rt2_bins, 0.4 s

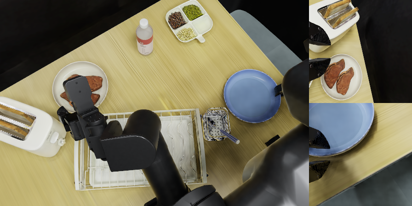R 146 -340 31, 17 30 -94, -48 -81 -34, 23. L 430 329 272, 68 17 -71, -5 -96 -28, 25. Camera 107 256 1056, 25 -17 -95, -56 -83 0

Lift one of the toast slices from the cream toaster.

0 133 130 179 133 123 132 102 152 167 116 101 115 198 193
